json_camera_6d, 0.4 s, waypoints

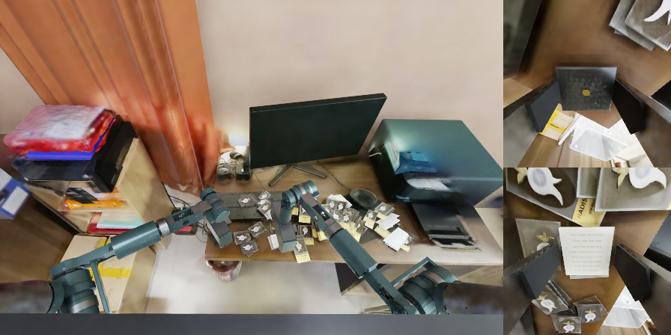R 103 266 891, 0 63 77, 19 76 -62, 61. L -124 256 896, -1 63 78, 56 64 -52, 56. Base. Camera 876, 1 -63 -77
{"right": {"position": [0.103, 0.266, 0.891], "rotation": [0.982, -0.145, 0.121, 0.188, 0.760, -0.622], "gripper": 0.061}, "left": {"position": [-0.124, 0.256, 0.896], "rotation": [0.826, -0.435, 0.359, 0.564, 0.644, -0.517], "gripper": 0.056}, "base": [0.000, 0.000, 0.000]}

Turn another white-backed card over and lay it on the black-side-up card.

{"right": {"position": [0.103, 0.266, 0.891], "rotation": [0.982, -0.145, 0.121, 0.189, 0.760, -0.622], "gripper": 0.046}, "left": {"position": [-0.124, 0.256, 0.896], "rotation": [0.826, -0.435, 0.358, 0.564, 0.644, -0.517], "gripper": 0.074}, "base": [0.000, 0.000, 0.000]}
